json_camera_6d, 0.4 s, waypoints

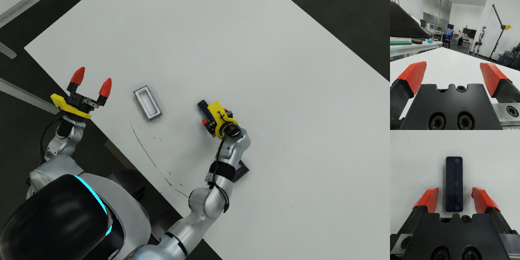R 52 -46 811, -36 -41 84, 82 -56 8, 52. L -271 -145 690, 40 -91 4, 88 38 -30, 87. Camera 811, 0 -18 -98
{"right": {"position": [0.052, -0.046, 0.811], "rotation": [-0.443, -0.719, -0.536, 0.822, -0.564, 0.076], "gripper": 0.052}, "left": {"position": [-0.271, -0.145, 0.690], "rotation": [-0.257, -0.156, -0.954, 0.878, 0.375, -0.297], "gripper": 0.087}}

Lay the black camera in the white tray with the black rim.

{"right": {"position": [0.050, -0.045, 0.812], "rotation": [-0.451, -0.719, -0.529, 0.820, -0.568, 0.073], "gripper": 0.052}, "left": {"position": [-0.271, -0.145, 0.690], "rotation": [-0.258, -0.156, -0.954, 0.878, 0.374, -0.298], "gripper": 0.087}}
